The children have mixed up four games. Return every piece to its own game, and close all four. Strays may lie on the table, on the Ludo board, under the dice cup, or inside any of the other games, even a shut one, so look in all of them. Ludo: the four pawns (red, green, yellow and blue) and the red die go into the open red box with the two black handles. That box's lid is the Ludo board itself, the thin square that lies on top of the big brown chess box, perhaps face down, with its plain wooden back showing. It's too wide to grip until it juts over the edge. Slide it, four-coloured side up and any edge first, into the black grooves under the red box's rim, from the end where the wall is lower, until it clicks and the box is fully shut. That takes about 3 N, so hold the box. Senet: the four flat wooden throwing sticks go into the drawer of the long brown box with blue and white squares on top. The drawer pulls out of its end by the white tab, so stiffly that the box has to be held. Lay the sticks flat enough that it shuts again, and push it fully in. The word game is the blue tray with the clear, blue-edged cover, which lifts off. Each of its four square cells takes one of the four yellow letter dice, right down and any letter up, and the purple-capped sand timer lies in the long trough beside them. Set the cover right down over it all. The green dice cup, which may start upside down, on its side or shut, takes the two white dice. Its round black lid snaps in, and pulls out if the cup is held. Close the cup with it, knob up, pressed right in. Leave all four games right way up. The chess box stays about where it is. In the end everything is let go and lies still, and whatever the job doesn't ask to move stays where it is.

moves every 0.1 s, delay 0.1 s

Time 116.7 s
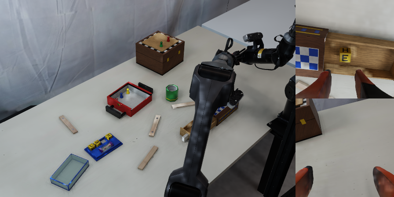C540 R591696552445545570583521552071 L552703475483598511441499419028

L502490498
L502490498
L502490498
L502492499
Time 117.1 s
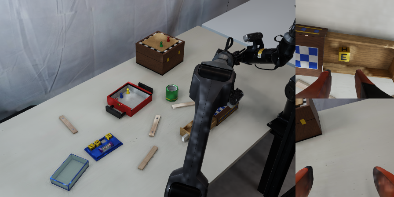C540 R591696552445545570583521552071 L552702474483598511441499419028

L502495499
L502498499
hold
hold
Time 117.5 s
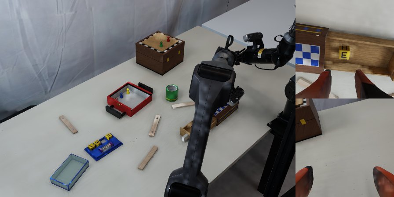C540 R591696552445545570583521552071 L552701474484598511441499419028

hold
L499510500500502500500
L499518501
L499518501
L498521502
L497524501
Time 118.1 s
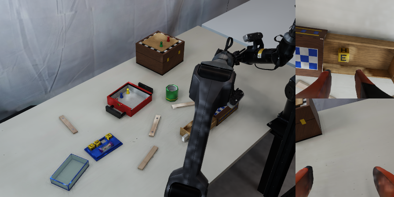C540 R591696552445545570583521552071 L552703474484598511440500420028

L496526501500501501500
L495524501
L495521501
L496518502
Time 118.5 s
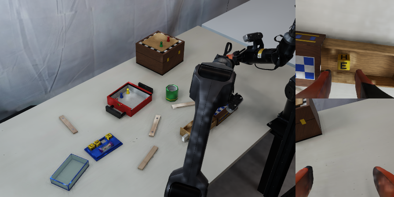C540 R591696552445545570583521552071 L552708474485598512439500421028

L496518502
L495518501
L495518501
L495515501
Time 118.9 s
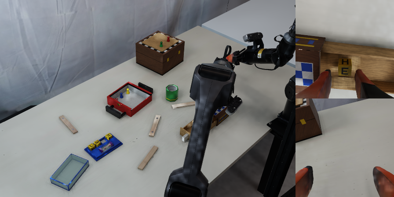C540 R591696552445545570583521552071 L552711474485598512438500421028

L495512500
L495510500
L496510500
L496509500
